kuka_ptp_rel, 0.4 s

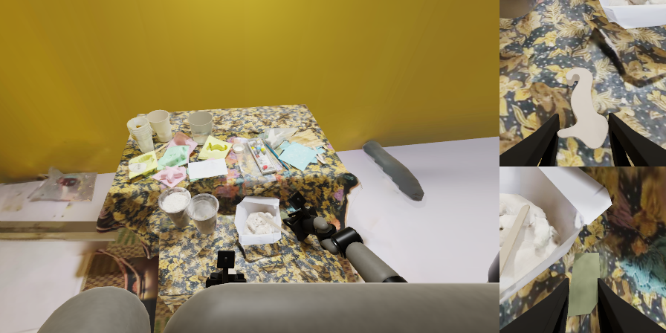R joints 6 15 -16 -76 -9 6 -28, 520 -72 13, 57 55 -61, 70 -71 1, 23. L joints 52 13 -10 -120 -7 18 5, 336 116 16, 76 -3 -65, -3 -100 1, 41. Torso joints 218. Base. Camera 61 61 740, 70 0 -71, 0 -100 0

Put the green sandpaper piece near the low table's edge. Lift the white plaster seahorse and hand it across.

R: PTP_REL {A1 1.05, A2 1.40, A3 -0.07, A4 -3.04, A5 0.82, A6 1.85, A7 -0.02}
R: GRIP(13.6)
L: PTP_REL {A1 1.11, A2 2.45, A3 0.00, A4 -6.54, A5 0.04, A6 4.35, A7 -0.77}
L: GRIP(24.9)
